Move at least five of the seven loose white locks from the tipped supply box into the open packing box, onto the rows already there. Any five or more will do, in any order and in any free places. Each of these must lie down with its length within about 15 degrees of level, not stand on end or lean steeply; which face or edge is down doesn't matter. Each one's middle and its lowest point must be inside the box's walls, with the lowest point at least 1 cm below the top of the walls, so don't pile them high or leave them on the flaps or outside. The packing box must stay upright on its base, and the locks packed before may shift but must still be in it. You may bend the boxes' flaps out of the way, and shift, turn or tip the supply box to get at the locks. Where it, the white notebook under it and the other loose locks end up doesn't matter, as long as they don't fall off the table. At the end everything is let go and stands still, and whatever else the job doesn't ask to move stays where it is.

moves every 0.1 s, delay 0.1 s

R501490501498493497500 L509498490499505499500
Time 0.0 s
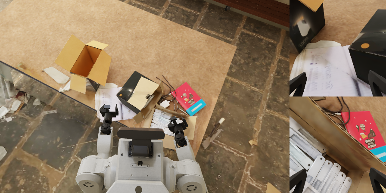C569 R562825324504564577588462527089e587797178 L435822353501536593600500499089e438812193

R501480501495485495500 L518494482499510499500
R504472504494480492500e570478532 L522492475498513499500
R505466507495479491500e575473539 L522494475498513499500
R502468505494477491500e575467543 L522493476498513498500
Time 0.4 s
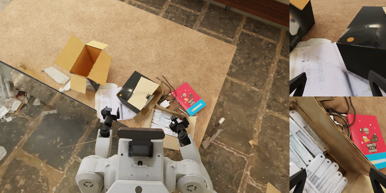C569 R562820324495569573582461543089e599794183 L442820346514538591599498486089e433809188

R502468505493476490500e576460548 L522493476498513498500
R501468507493475489500e576455555 L522492475498513499500
R501468509492473489500e576450563 L522492475498514499500
R499469515492472489500e573446573 L522493475498514499500
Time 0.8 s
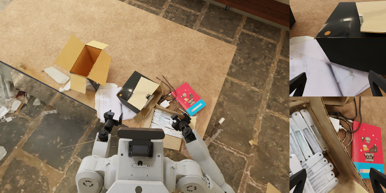C569 R563813326485574566568460561089e618786194 L450817336531541586595495468089e424804181

R498470520492470488500e570442582 L521493476499513499500
R495474530491469487500e563441596 L523493476499513498500
R493476539491468487500e555443606 L523493475498513498500
R492482548490468486500e542450612 L522493478498513499500
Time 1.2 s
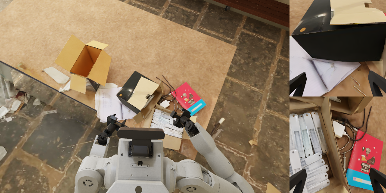C569 R560807329476579556550460577089e633776209 L459816326547543577587492451089e414798177

R491483556490466485500e530459617 L522494481499513499500
R494485551491470486500e523465603 L515496489499508499500
R494486559490467485500e514472611 L513498495499506499500
R494486569489464483500e504479619 L517500497500508498500
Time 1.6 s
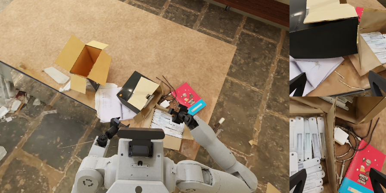C569 R556805335470582549537463585089e638773224 L466814319558544568579490439089e407795177

R497487564490467483500e501481609 L514499498500506498500
R495487572489463482500e492486618 L512501504500505500490
R493487580488460480500e482490628 L517503505500507499490
R496487574489463481500e483490617 L513502505500505499495
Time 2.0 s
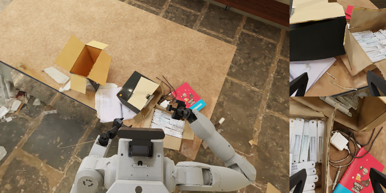C569 R553805341466584542525465590089e639773235 L472815317565544562573487433081e405796179

R498487567490467482500e484489606 L502499505
R500487561491470482500e484489597 L500499502
R496487568490467481500e475491606 L509502504500504499494
R494486576490463480500e467492615 L517504506500507499494
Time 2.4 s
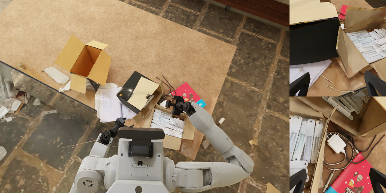C569 R552805348465587534511468594089e638773246 L475816318568544559570486430077e403798183

R496487569491467481500e470489604 L512502507501505500500
R497486563492470483500e473487594 L504498506
R494486568491467482500e466485601
R492486575490464481500e459482608
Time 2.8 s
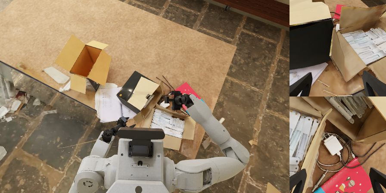C569 R550805355465590525496472596089e635774258 L479817319571544555566486426072e402801188

R493487567492469482500e465480596
R495487559493473484500e470477585
R492487564493470483500e463474590
R490487570492467483500e456471595
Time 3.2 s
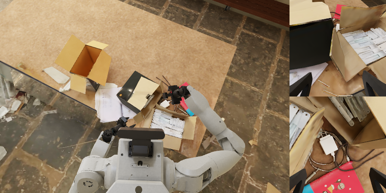C569 R548805364467593515479478595089e630773272 L479817319571544555566486426072e402801188

R492487563493471485500e462470584
R489490567493469485500e455467587
R487492570492467484500e448464589
R490492561494472486500e458463576
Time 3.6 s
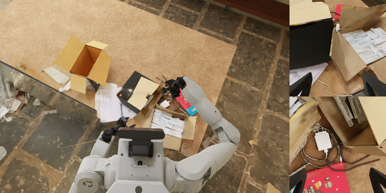C569 R546805374473596504461485591089e624769286 L479817319571544555566486426072e402801188

R488494562493471486500e452462576
R487496563492469487500e445461576
R487499563492469487500e442461572
R487500559493471488500e442462566
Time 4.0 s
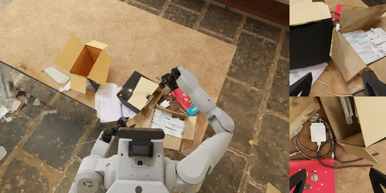C569 R544806386482598492441496581089e615763302 L479817319571544555566486426072e402801188

R487500553494474490500e446463557
R490498540496482493500e461466542
R493497532497486495500e469470532
R496496524499490496500e478476523
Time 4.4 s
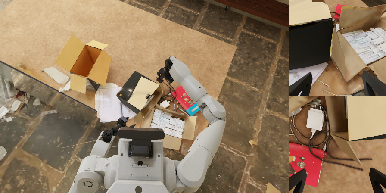C569 R541808398494598481423507563089e602755317 L479817319571544555566486426072e402801188

R498497517500494497500
R498500510499496499500
R500504507498497499500
R499508504498497498500e493483509
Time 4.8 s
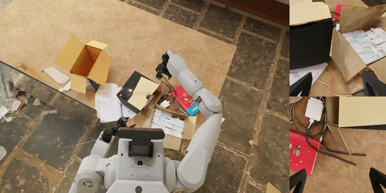C569 R539806406499598480418510556089e595748324 L479817319571544555566486426072e402801188

R498507504498496499500e493478510
R499499509500496499500
R500491512
R500496505
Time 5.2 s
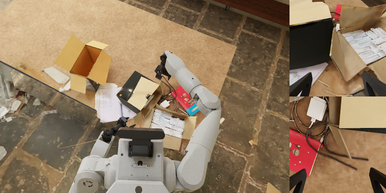C569 R539809407502597477416514552089e593744327 L479817319571544555566486426072e402801188

R501503500e501496501
R503506498
R503504499
R502502500
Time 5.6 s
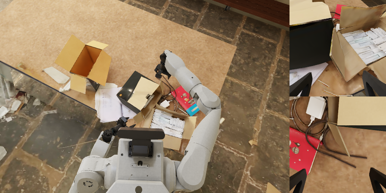C569 R539809407503597477416514552089e592742327 L479817319571544555566486426072e403801188

R502501500
R502501500
R502501500
R502501500
R502502500
R501502500
hold
R502501499
R502501500
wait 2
R500516497499500500491 L510506507500500500491
R500530494499500500492 L520512514500500500491
R500526494 L518509514500500499495
R500529490499499499491 L512506515500499499487
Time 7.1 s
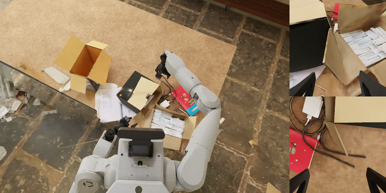C569 R539812407501598478416512552081e592743327 L484820321572544554565486425063e404803191

R500525492500499499491e501505498 L511507514500499500487
R501522493500499499495e501504498 L512510512500500501494
R502513496 L509506509
R501509497500500500478 L506504508500500500488
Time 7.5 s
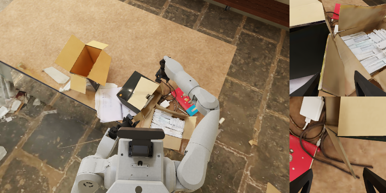C569 R539823404502597477416514552071e592746326 L489823326572544554565486426049e408807195

R502509497500500500478 L505503507500499500487
R503510496500500500489 L506504505500499500493
R504510496 L505503505
R504510495 L505504504
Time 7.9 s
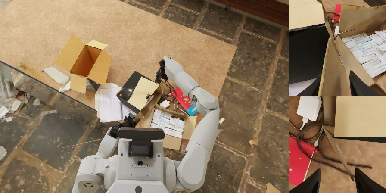C569 R539824404501598478415513552048e592747326 L491824327571544555566486426035e410809198

R507508495500500499474 L503502504500500500474
R509507494500500499474 L503501503500500500474
R508506495500500499485 L502501502500500500486
R507505496499500499479 L499502504500499501490
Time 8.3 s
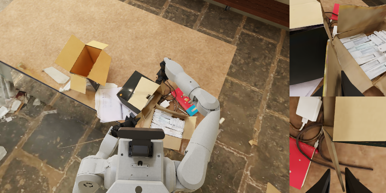C569 R540826403501598478415512552021e593748325 L493825328572544554565485425010e411809199

R504504497499500499479 L498502504500499501490
R501503499500500500491 L496501505501499501493
R493504501502501503495 L496500505502499501495
R494504501502501503495 L496499505502499501495
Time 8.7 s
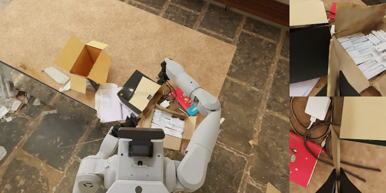C569 R543826402505597476415517550005e594748324 L494826327573544552564483425006e412810199

R494504502502502503495 L496499505502498501495
R494505502501502503495 L497499505
R494504502502501503495 L496499505
R493504501502501503495 L496499505
R494505501501501503495 L496500504
R494504502501501503495 L496499504
R494504501502501503495 L496499505
R494504501502501503495 L496499505
R494504502501501503495 L496500505
R493504502501501503495 L496500505
R493504501501501503495 L496499505
R494504501501501503495 L496499505
R494504501501501503495 L496500504
R494504501501501503495 L496499504
R494504501 L497499504
R494504500 L497499503
R494504500 L497499503
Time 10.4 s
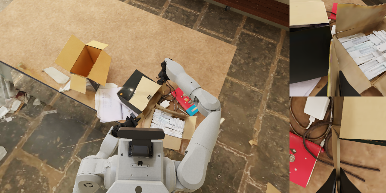C569 R543826402504597477415516550005e595748324 L494826327573544553564484425005e412810199

R494504500 L498499503
R494504500 L498499503
R494504500 L498499503
R494504500 L498499503
R495503500 L497499503
R495504500 L498499503
R495503500 L499499502
R497503499
R497503499
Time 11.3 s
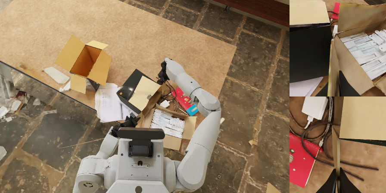C569 R543826402503597478415515551005e595748324 L493826328572544554565485426005e411810199

R497503499
R496503499
R497503499
R497503499
R497503499
R497503498
R497503498
R497498499504506504496 L488499509503502503496
R497494499508511507496 L476499518507504507496
R498494498507509506496 L476498517507504506496
R504492492505508503496 L476496518509504506497
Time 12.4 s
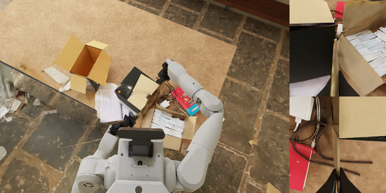C569 R541826404495599486421504561004e599748322 L487827332570546555564492424004e407809202

R502490494508510505496 L478497516510506505497
R500491494506507504497 L486497510507505503497
R501494490505507504497e521506484 L482497513508504504498
R498494491508510506497e523508480 L475500517511504506498
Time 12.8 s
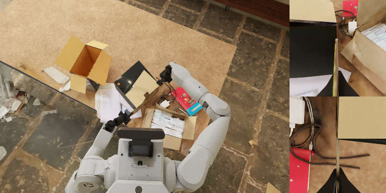C569 R542824402488599497429493570004e608748316 L479828339570544557561506421003e398808208

R497497491506506505497 L483499511508503504498
R498503487505504504497 L483502511507502504498
R495502490509507505497 L481506511510502504498
R490509488511507507497 L477513511513502505498
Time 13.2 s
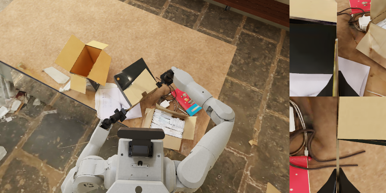C569 R540824401480597511439479577003e614751310 L470829345568541560558521421003e393806211

R490517484510506507497 L477519509513502505498
R494516485505503503497 L485515503507501503498
R497516487504502502497 L491515503506501502498
R495515493507503504497 L491515507509500502498
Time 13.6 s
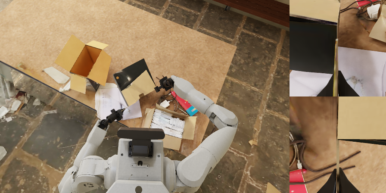C569 R537831397474593526449464578003e620756302 L462837349567536565555536424003e390805211

R497508502509503505497 L496511513510499502498
R504507504506502504497 L502507515508499501498
R507504511505502503497 L507502522507499501498
R508501519505502503497 L509500526508499501498
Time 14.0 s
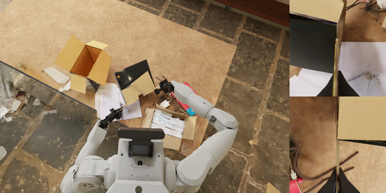C569 R537837398470588538456452576003e621760299 L459842355564530571554547431003e393807214

R508500524506502504497 L509499531508498500498
R507500526505501504497e493510500 L509499532507498500498
R508502527504501503497e491511502 L510500532506498500498
R506504527504501503497 L510501533506498500498
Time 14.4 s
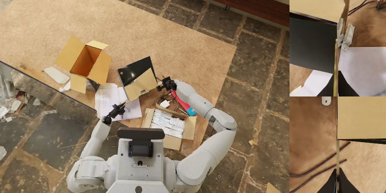C569 R541837408467582546462443573003e620762298 L463843366562523575555555437003e399811222

R507505525503502502497 L509502531505499500498
R507503524502502502497 L509501530505499500498
R506502521502502502497 L509502526504498499498
R505502518501502503497 L509502523503498498498
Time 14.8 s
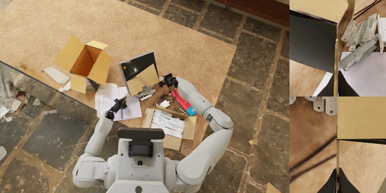C569 R544839418464577552467437570003e616765300 L465844379559517579557561444003e405815232

R504502512500503502497 L507503517502499497498
R502501507499504502497 L505504512501499497498
R500500501496505501497 L500501508498498495498
R498498498492507500497 L498499506495497493498
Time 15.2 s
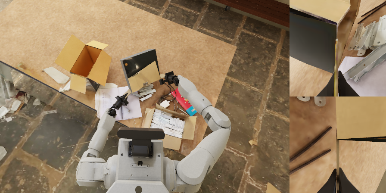C569 R547839424465575555474435572003e614766301 L466844386558512581560561448003e410817238

R496493500488508499497 L498495507491497491498
R493490502485509498497 L496491510488497489498
R491485505484510498497 L496487513486497490498
R491481508485510498497 L497486513486497490498
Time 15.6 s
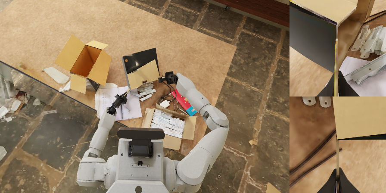C569 R547840422472585544485450586003e610766304 L464842390555516582570545445003e413817240

R491483508485510498497 L498487513486497491498
R492486507485510498497e474495520 L499489512485497492498
R491486507485510498497e472495520 L499489512484497493498
R491487505485510498497 L499488513484497493498
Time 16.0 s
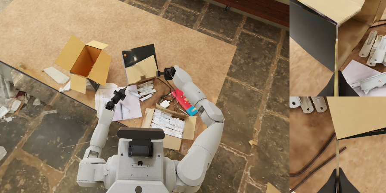C569 R545836423479594528499471596003e602764312 L462837396552526581577526442003e415818245

R492486506485510498497 L499488514484497494498
R492486505484510498497 L500489514484498494498
R493487504484511498497 L500490514483498495498
R494488503484511497497 L501490514482498495498
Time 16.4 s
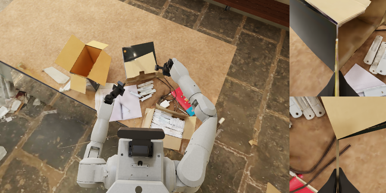C569 R543832426484598511515491599003e591760321 L460831403549539578582510444003e418817253

R495490502484510497497 L502492513483499496498
R496491501486508498497 L502494510485499497498
R496493500489506498497 L502497507488499497498
R497496498493503499497 L504500502492500497498
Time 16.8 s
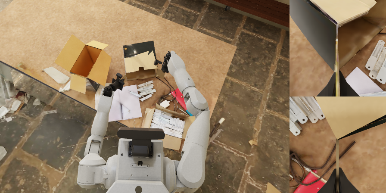C569 R542828428487599495528509596003e577755328 L459826410547552572585498447003e419815264

R498497497493503499497 L505503500493501497498
R500498496493503499497 L506502500492502498498
R499497496492503499497 L505503500490501498498
R499498495492503499497 L503502501491500498498
